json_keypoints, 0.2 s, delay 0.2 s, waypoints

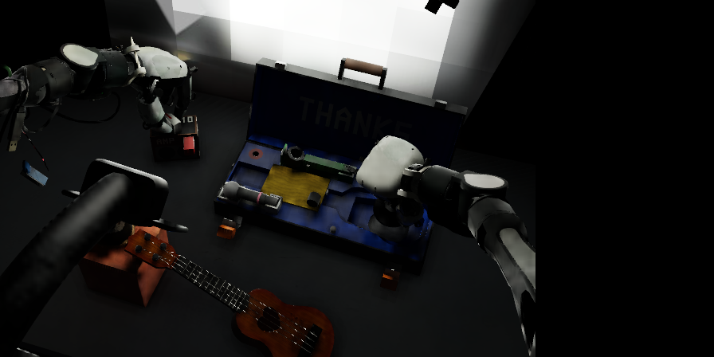R 546 -192 64, -15 21 -97, 58 81 8, 27, tips -48 -98 66, -48 -44 70, -30 -74 2, -42 -74 -12, -52 -71 -29. L 594 219 81, -15 -36 -92, 97 -21 -8, 16, tips 12 -90 76, 12 -47 77, 18 -73 14, 36 -72 6, 55 -70 -2. Camera -148 -204 938, 60 20 -77, 31 -95 0
{"right": {"points": [564.8, -217.1, 180.2, 532.8, -211.3, 62.3, 560.2, -173.0, 66.2], "thumb": [-48.2, -98.0, 65.8], "index": [-48.0, -44.4, 70.4], "middle": [-29.8, -74.3, 2.1], "ring": [-41.6, -73.7, -11.6], "little": [-52.2, -71.3, -29.4]}, "left": {"points": [611.7, 261.8, 191.7, 610.8, 215.1, 79.7, 576.2, 222.6, 82.4], "thumb": [11.7, -90.1, 75.7], "index": [11.8, -46.9, 77.1], "middle": [18.4, -72.9, 14.4], "ring": [36.3, -72.3, 5.5], "little": [55.3, -70.5, -1.7]}}

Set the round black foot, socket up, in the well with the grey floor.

{"right": {"points": [563.8, -216.5, 167.6, 539.7, -200.2, 50.6, 553.6, -181.3, 52.7]}, "left": {"points": [608.2, 256.8, 188.5, 597.6, 212.6, 77.0, 578.3, 217.7, 78.6], "thumb": [11.6, -90.9, 76.0], "index": [11.8, -46.8, 77.1]}}
